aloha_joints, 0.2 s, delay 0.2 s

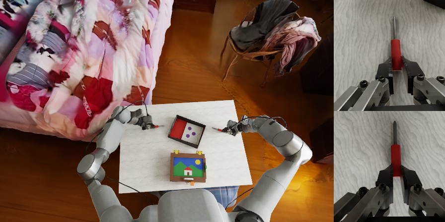R joints -145 -45 48 61 85 18 -42, 537 -345 45, 22 49 -84, 91 -42 0, 12. L joints 4 -60 38 -51 -15 11 65, 598 112 44, 5 -53 -84, -99 -10 1, 12. Camera 49 49 1391, 44 -2 -90, -6 -100 -1
[0.069, -1.055, 0.671, -0.884, -0.269, 0.187, 1.127, 0.12, -2.534, -0.790, 0.843, 1.072, 1.475, 0.315, -0.725, 0.12]

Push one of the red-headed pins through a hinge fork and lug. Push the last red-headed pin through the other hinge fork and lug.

[0.090, -0.930, 0.661, -1.140, -0.285, 0.279, 1.130, 0.00, -2.377, -0.730, 0.776, 1.249, 1.374, 0.324, -0.696, 0.00]
